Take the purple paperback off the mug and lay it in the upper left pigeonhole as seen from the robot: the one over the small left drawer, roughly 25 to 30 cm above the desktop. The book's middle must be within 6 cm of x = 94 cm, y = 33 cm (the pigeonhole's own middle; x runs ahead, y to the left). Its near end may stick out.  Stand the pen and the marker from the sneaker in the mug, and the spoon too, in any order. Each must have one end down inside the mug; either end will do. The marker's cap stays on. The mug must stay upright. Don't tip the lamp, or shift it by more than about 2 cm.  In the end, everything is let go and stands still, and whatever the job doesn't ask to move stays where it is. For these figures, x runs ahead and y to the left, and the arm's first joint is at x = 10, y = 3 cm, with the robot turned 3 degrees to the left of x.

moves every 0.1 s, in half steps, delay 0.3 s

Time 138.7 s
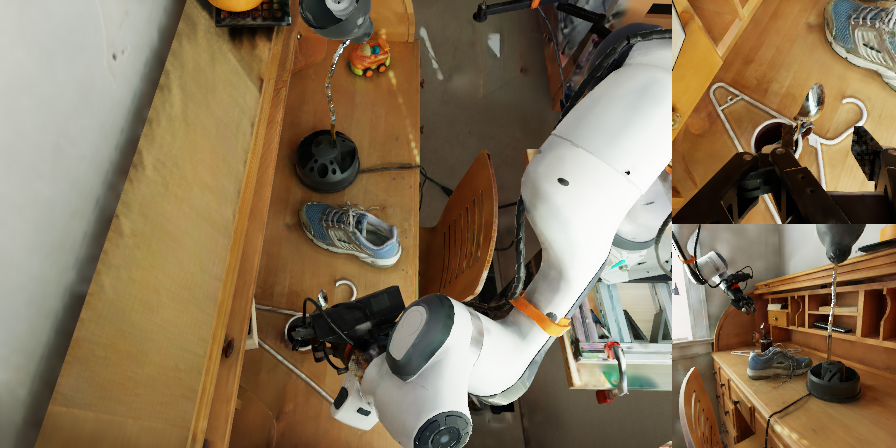C563 R497704306464574558592516536043e599604343

hold
hold
hold
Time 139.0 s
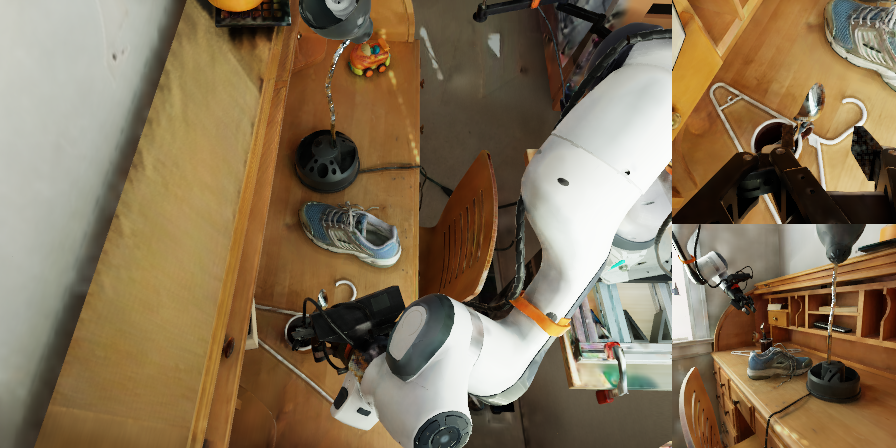C563 R497704306464574558592516536043e599604343

done
